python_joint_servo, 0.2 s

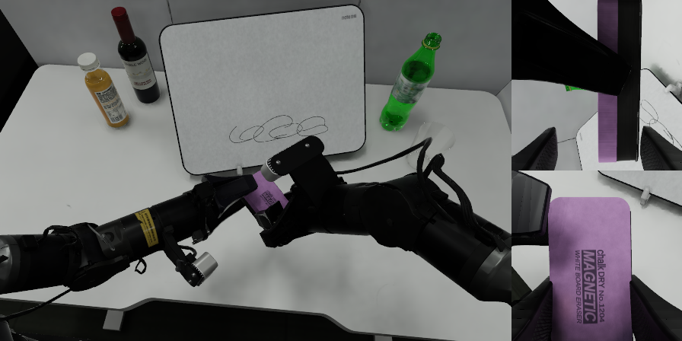R joints 42 79 -51 21 35 -18, 234 -44 200, 29 56 -78, 72 -66 -20, 47. L joints -48 81 -25 7 -41 98, 243 8 219, 58 -78 -21, 2 27 -96, 56. Camera 7 -38 685, 51 6 -86, 11 -99 0
right.servo_j([0.739, 1.372, -0.892, 0.375, 0.604, -0.317])
right.gripper.move(0.047)
left.servo_j([-0.846, 1.410, -0.428, 0.123, -0.719, 1.706])
left.gripper.move(0.056)

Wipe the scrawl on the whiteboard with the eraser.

right.servo_j([0.727, 1.388, -0.891, 0.368, 0.564, -0.335])
right.gripper.move(0.001)
left.servo_j([-0.765, 1.181, -0.299, 0.178, -0.596, 1.489])
left.gripper.move(0.057)
